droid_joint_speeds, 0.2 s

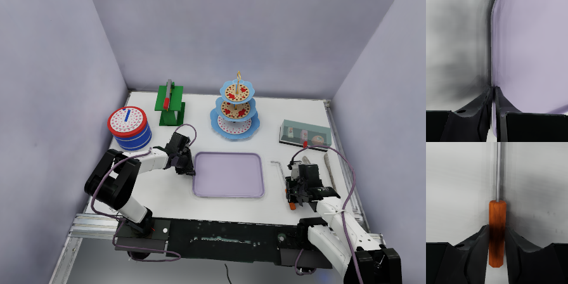R joints 9 47 17 -30 -1 -1, 171 -277 25, 49 9 -86, 17 -99 0, 19. L joints -23 87 37 -12 12 -33, 255 142 21, 36 -36 -86, 5 -91 41, 4. Camera -194 35 921, 56 3 -83, 6 -100 1

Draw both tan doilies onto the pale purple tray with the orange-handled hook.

[-0.10, -0.13, 0.48, -0.61, -0.05, -0.10, 1.00, -0.10, -0.12, 0.21, -0.42, -0.12, -0.28, 1.00]
